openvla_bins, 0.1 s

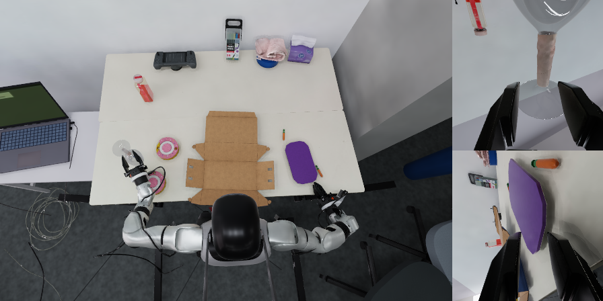R 381 152 988, -36 -75 56, 11 56 82, 22. L -384 20 910, -50 -85 18, -86 48 -16, 37. Camera 1016, 0 -31 -95

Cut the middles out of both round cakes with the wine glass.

127 127 129 128 128 128 67 124 124 131 127 128 129 112
